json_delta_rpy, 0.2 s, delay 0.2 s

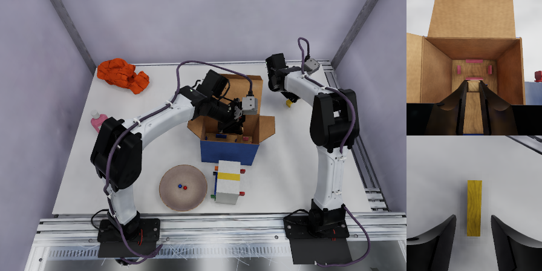R 508 -324 84, 41 -74 -53, -87 -49 1, 45. L 288 -70 162, -9 -82 -57, -99 12 -1, 16. Camera -137 47 855, 50 1 -86, -1 -100 -2

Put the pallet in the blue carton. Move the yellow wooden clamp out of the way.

{"left": {"position": {"x": -0.4, "y": 0.0, "z": 0.5}, "rotation": {"roll": 0.2, "pitch": -0.1, "yaw": 0.0}, "grip": 0.35}}
